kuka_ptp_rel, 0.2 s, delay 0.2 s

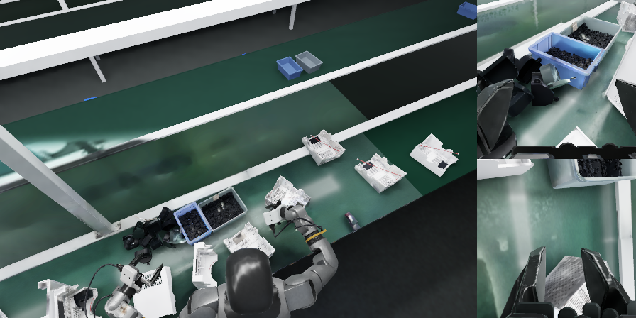R joints -37 -48 25 7 -12 -6 58, 350 -114 86, 42 51 -75, 81 16 57, 29. L joints 29 46 64 2 -39 18 -84, 163 342 167, 84 -48 -25, -49 -87 2, 82. Camera -104 32 1154, 57 -3 -82, -8 -100 -2

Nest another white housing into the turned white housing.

R: PTP_REL {A1 -5.19, A2 -0.19, A3 3.54, A4 5.36, A5 -5.62, A6 -15.92, A7 -2.72}
R: GRIP(30.2)
